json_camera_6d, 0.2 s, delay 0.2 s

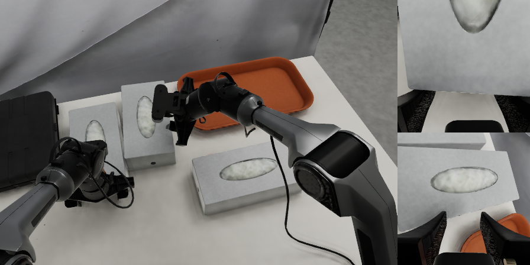R -67 -39 810, -48 16 86, 9 -97 24, 46. L -235 154 758, -16 47 87, 96 -12 25, 82. Camera 733, 0 -59 -81
{"right": {"position": [-0.067, -0.039, 0.810], "rotation": [-0.870, -0.194, -0.453, 0.093, -0.967, 0.236], "gripper": 0.046}, "left": {"position": [-0.235, 0.154, 0.758], "rotation": [-0.222, -0.873, 0.433, 0.961, -0.123, 0.246], "gripper": 0.082}}

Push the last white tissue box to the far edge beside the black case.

{"right": {"position": [-0.054, -0.048, 0.826], "rotation": [-0.885, -0.036, -0.464, -0.015, -0.994, 0.107], "gripper": 0.046}, "left": {"position": [-0.267, 0.097, 0.781], "rotation": [-0.240, -0.905, 0.353, 0.956, -0.157, 0.246], "gripper": 0.083}}
